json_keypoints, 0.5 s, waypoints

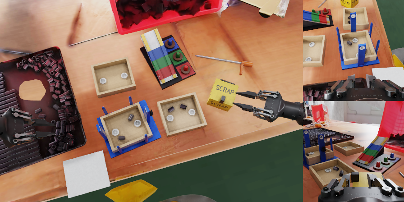R 415 -254 97, 57 77 -27, 80 -59 0, 34. L 445 292 172, -2 -63 -77, -100 4 -1, 22. Camera 210 80 837, 34 -9 -94, -27 -96 0
{"right": {"points": [345.8, -346.6, 129.9, 393.0, -238.0, 96.8, 436.1, -269.8, 97.1]}, "left": {"points": [447.5, 368.5, 264.3, 424.1, 293.2, 171.5, 466.2, 291.6, 171.8]}}

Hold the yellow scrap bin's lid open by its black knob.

{"right": {"points": [342.3, -338.8, 112.5, 389.8, -230.4, 79.5, 432.4, -262.0, 79.5]}, "left": {"points": [447.8, 369.3, 264.2, 423.7, 294.0, 171.4, 467.1, 292.3, 171.6]}}
